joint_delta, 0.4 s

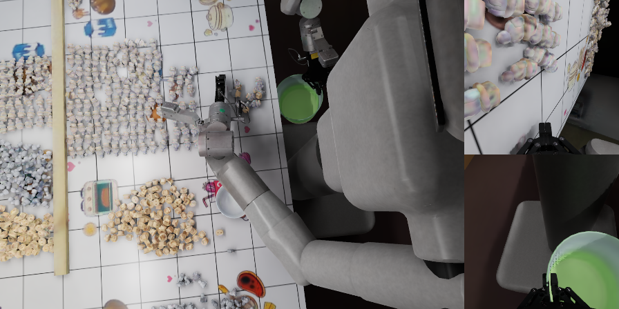R joints -16 70 -67 -87 -4 -35 18, -41 -237 -68, -19 75 -64, 98 16 -10, 3. L joints -28 -2 66 -64 -112 37 19, 257 -274 21, -13 -85 -51, 1 -52 86, 0. Camera 274 110 898, -2 -18 -98, -99 12 0

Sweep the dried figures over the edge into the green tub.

R572497510506601510660497 L540508532450515486512500
